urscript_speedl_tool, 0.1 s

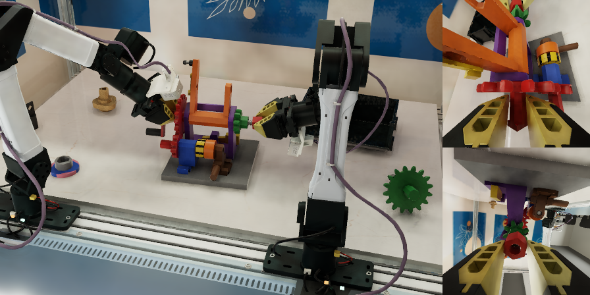R 88 635 1153, -92 31 21, -18 13 -97, 29. L -112 635 1191, 72 68 15, -18 38 -91, 22. Camera 756, 0 52 85, 100 0 0

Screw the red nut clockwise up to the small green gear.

speedl(in_tool([-0.002, -0.002, 0.005, -0.18, 0.01, 0.68]), a=5) # right
rq_move(255) # right
speedl(in_tool([-0.001, 0.001, -0.004, 0.00, 0.00, 0.00]), a=5) # left
rq_move(255) # left
